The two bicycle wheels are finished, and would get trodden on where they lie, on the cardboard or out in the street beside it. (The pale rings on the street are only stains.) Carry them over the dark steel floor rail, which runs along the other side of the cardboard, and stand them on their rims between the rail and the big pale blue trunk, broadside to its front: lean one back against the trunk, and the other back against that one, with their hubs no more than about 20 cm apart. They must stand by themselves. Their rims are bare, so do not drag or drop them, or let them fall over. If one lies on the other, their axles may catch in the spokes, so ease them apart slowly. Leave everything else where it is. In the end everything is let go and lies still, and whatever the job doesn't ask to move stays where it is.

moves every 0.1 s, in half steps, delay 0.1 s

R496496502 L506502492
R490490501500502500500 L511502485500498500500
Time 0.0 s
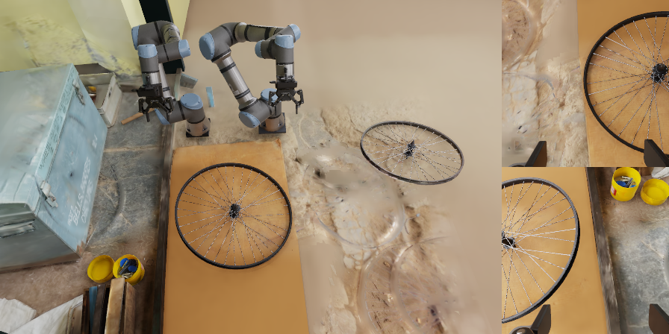C552 R375772525499587451400500501088 L518770526501587451400501501088

R478478505498506500500 L526508459
R466468506498510500500 L540510438
R447452513496516500500 L550520401502504498495
R431438516496520500500 L556528369504512496495
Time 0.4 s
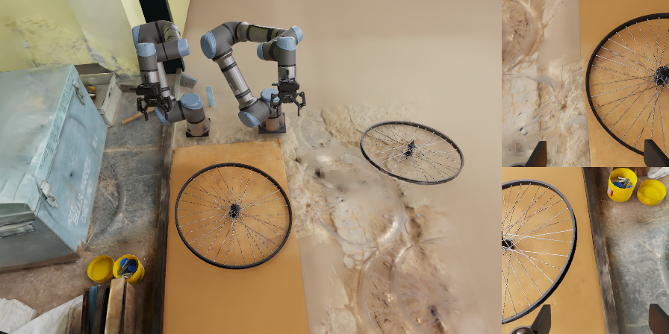C552 R373770526498587451400500503088 L520771522501587451400501500088

R410420527496526500500 L541542338506532494488
R394406536494530502500 L523556315508550492488
R379392549494536502500 L490564321511566491485
R370382561492538502500 L462570332511576489486
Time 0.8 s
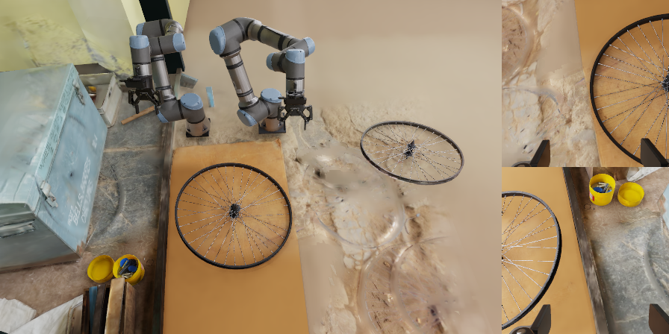C552 R361759529492586450401500514088 L526776501496589454401503514078

R366376574492540502500 L430570358511582489486
R365374584492542502500 L409570381511586489488
R370374597492542504500 L387568409509588488488
R376376605492544504500 L374566433509588490490
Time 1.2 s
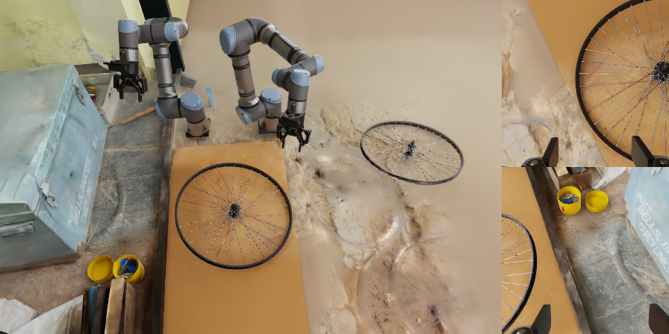C552 R347746536484584449404500529088 L519784486487591460410506543067

R383376615494544504500 L364564456509588490490
R387378624494544504500 L359560474509588490491
R396380634494544504500 L358560490509588490492
R404382643494544506500 L358560498509590490493
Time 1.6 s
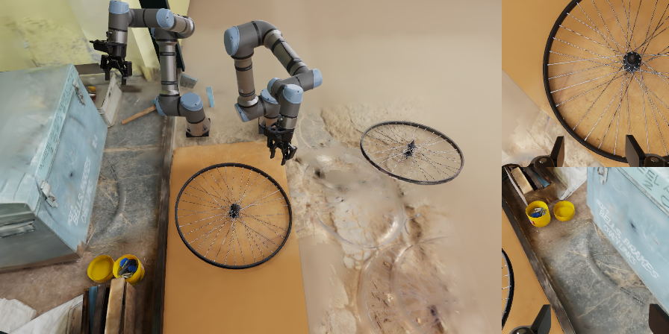C552 R331729552473582451412500548088 L501792479477593472435507576057

R418388646494542506500 L364564502509590488494
R427394646494542506500 L370568503509590488495
R442406637494538506500 L376576499507588488500
R455416628496534506500 L382582493507588488500
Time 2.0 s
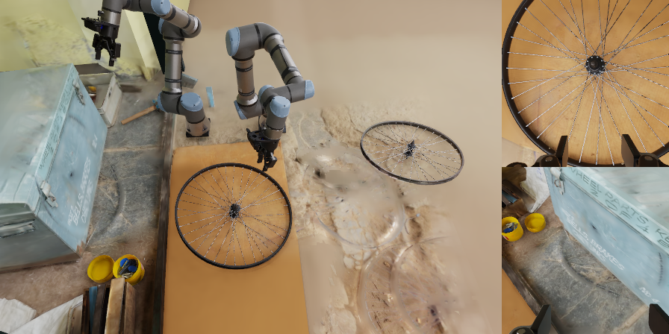C552 R321716569462580454422500563088 L485800480474595485468507595051

R466430608496528504500 L387598481507588488500
R475442593498524504500 L392612470507588488500
R482456569498518502500 L401628450507582488500
R489468551498514502500 L408640435507574490500
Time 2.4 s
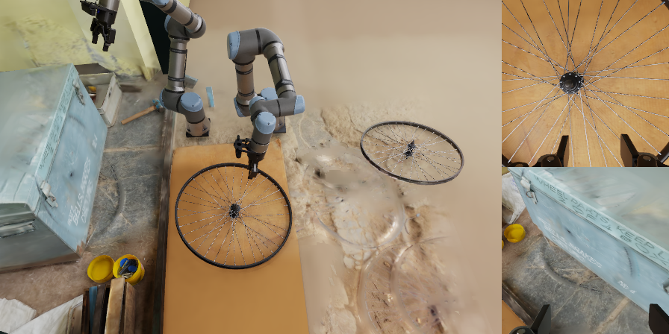C552 R317708582456579458430499571088 L472812477475597497504504600051

R494480534498508502500 L424632428504558492500
R497488520 L436620426502542494500
R499494510 L453594439500528496500
R500496506 L467572452500516498500
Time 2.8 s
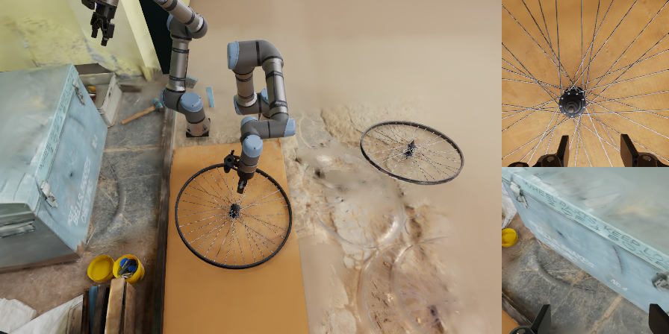C552 R316706585454579459433499574088 L463828469478597504527502596051

R500496504 L480546469500510498500
L487526479
L493514488
L496506494
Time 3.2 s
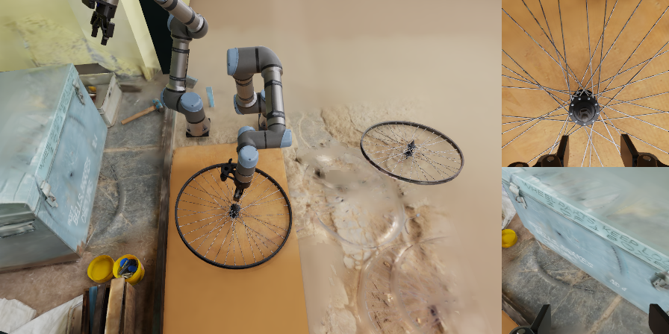C552 R316705586454578459433499574088 L461833465479598505531502595051

L498504496
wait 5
L498504500
L496508500
L492522498
L486536497
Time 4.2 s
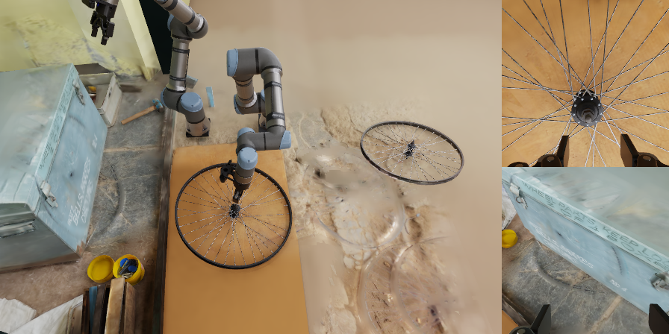C552 R316705586454578458433499574088 L460834464479598505532502595051

L482558499
L476574499
L474588501500498502491
L474594503500498502491
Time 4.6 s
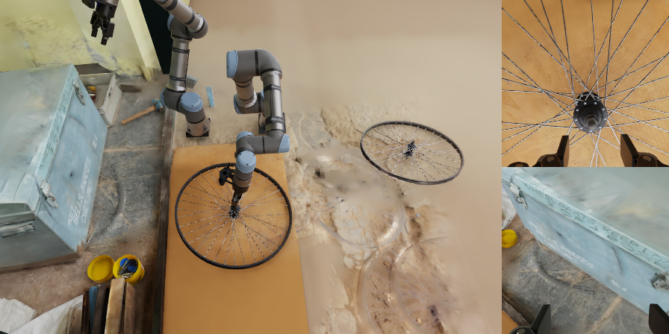C552 R316705586454578458433499574088 L459840464479598505532502595051

L476590503500498502486
L480582505500500500486
L484564505500500500492
L488548505500500500494
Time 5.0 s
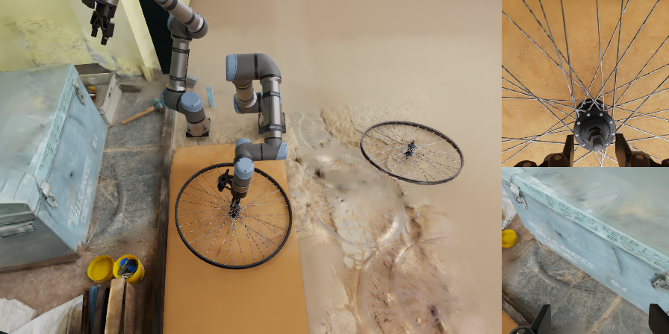C552 R316705586454578458433499574088 L456850464479598504531503595040

L492532504
L496520504
L498512502502500500463
L500506502502500500464
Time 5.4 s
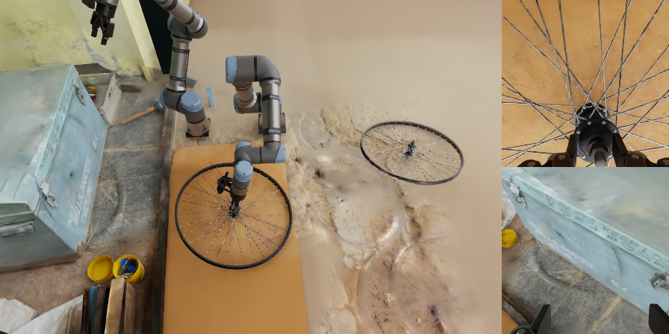C552 R316705586454578458433499574088 L454855464479598504531503595036

L500504502502500500464
hold
L500500502500500500476
L500500502500500500488
